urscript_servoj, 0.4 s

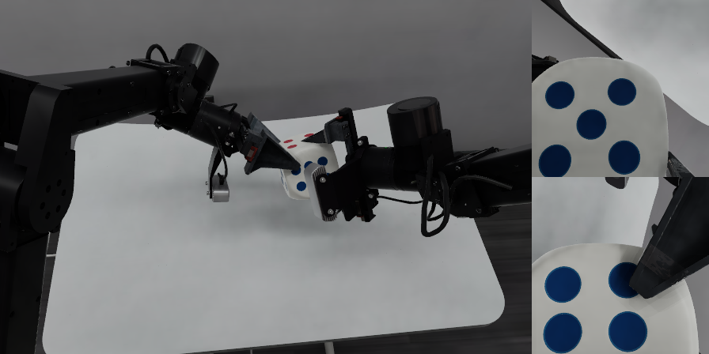R joints 23 99 39 23 -26 -89, 362 -80 141, 49 67 -55, 60 20 78, 72. L joints -24 132 97 -36 62 -151, 377 -36 151, -24 -87 -44, 79 9 -61, 82. Camera -33 32 714, 55 -5 -83, -10 -100 0
servoj([0.3968, 1.7289, 0.6885, 0.3973, -0.4509, -1.5472]) # right
rq_move(33) # right
servoj([-0.4202, 2.3100, 1.6940, -0.6251, 1.0744, -2.6380]) # left
rq_move(3) # left

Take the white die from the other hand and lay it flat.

servoj([0.1693, 1.7222, 0.8354, -0.1004, -0.5570, -1.4817]) # right
rq_move(158) # right
servoj([-0.2366, 2.2998, 1.9164, -1.1881, 1.0996, -2.2688]) # left
rq_move(0) # left
